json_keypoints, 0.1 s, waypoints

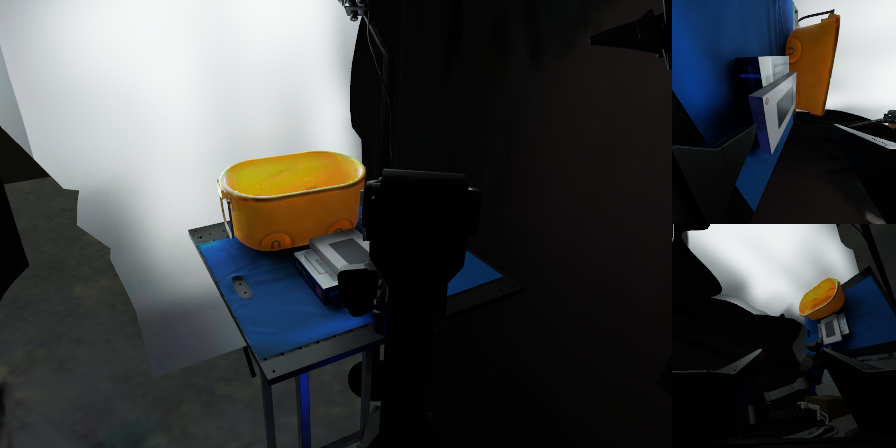R 188 -117 485, 71 59 -39, 7 -60 -80, 69. L 365 55 97, 92 -20 -34, 34 -5 94, 86. Camera -239 433 556, 78 -40 -48, -46 -89 0
{"right": {"points": [103.2, -188.1, 531.4, 185.2, -90.3, 520.6, 191.2, -144.2, 449.4]}, "left": {"points": [254.4, 78.3, 137.6, 382.6, 52.1, 146.5, 346.8, 57.3, 46.9]}}

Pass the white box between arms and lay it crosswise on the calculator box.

{"right": {"points": [102.9, -187.7, 531.5, 185.0, -90.1, 519.9, 191.1, -144.4, 449.3]}, "left": {"points": [246.8, 80.0, 157.4, 375.1, 53.8, 165.2, 338.5, 59.3, 65.9]}}
